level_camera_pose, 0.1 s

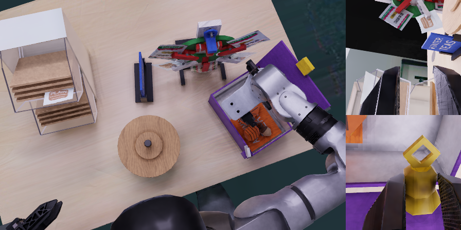R 180 872 243, 1 96 26, -65 -19 74, 18. L -225 801 -19, 70 1 71, 12 98 -13, 19. Camera 968, 0 98 20, 100 0 0
R545718311501596526435481574018 L444700245570501571512598487019

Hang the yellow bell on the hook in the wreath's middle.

R543716310486594530448467579003 L444700245570500571513598487020
